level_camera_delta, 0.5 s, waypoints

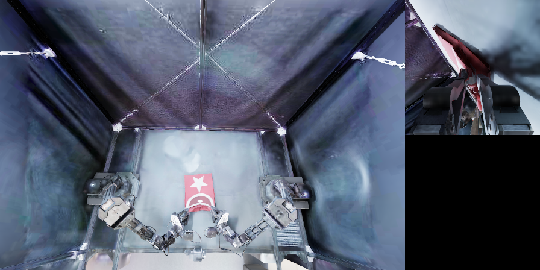R 82 1109 67, -54 43 72, -18 78 -60, 11. L -54 1100 56, 56 46 70, -19 -74 64, 10. Camera 1140, 2 90 44, 100 -3 0

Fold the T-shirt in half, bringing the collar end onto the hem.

R496498491497499503489 L502503504502500499490
